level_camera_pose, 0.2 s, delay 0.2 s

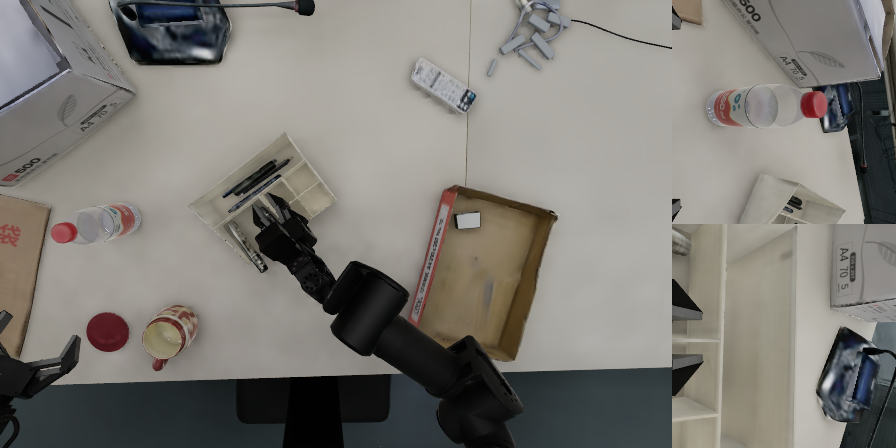R -100 798 -67, -51 62 60, 77 1 64, 27. L -448 676 -239, 29 61 74, 93 1 -37, 107. Camera 877, 4 99 -13, 100 -4 0
R475700233449562560577501564027 L388669190529561574593501463107

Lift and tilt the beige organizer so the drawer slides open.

R475699234450562561577500564026
